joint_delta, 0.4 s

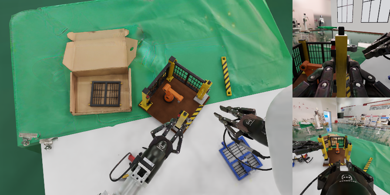R joints 6 45 -110 105 79 -13 35, 349 -117 128, 64 52 -57, 63 -77 0, 28. L joints -16 -20 105 -56 -153 64 63, 335 34 158, 70 -72 0, -72 -70 0, 20. Camera 148 184 988, 33 -5 -94, -15 -99 0

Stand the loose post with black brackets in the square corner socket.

R500500500500500500500501 L481504506536503515501480
